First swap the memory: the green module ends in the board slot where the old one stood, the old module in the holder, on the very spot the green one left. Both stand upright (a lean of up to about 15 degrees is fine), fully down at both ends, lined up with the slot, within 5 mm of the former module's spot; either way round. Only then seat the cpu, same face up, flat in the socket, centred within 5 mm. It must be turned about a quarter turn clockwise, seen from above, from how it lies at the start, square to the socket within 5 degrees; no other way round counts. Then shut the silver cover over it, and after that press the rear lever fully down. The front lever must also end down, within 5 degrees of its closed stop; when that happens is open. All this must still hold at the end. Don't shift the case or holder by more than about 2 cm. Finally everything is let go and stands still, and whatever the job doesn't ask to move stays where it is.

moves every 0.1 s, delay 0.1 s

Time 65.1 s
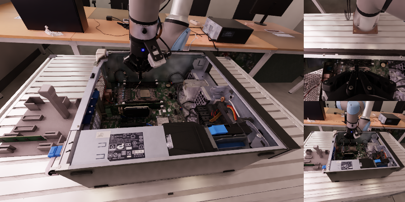C547 R490577354496598517599501513001

R523532503
R517529502
R512526502
R507521501
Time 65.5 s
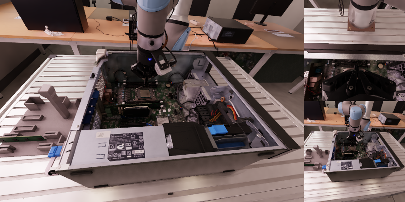C547 R496584355497598518599500513001

R505517501
R503511500
R502507500
R501504500
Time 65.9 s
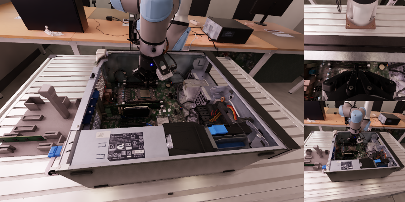C547 R497588355497598518599500513001

R500502500
hold
R500492500498500500500
R500483499497500499500
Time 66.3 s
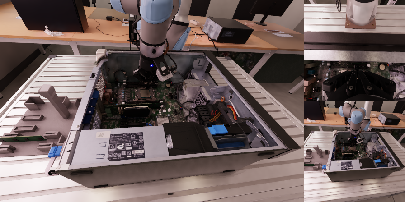C547 R497588355497598518599500513001

R499469491495500499500
R498457482494500499500
R495444465491500499500
R494434451490500499500
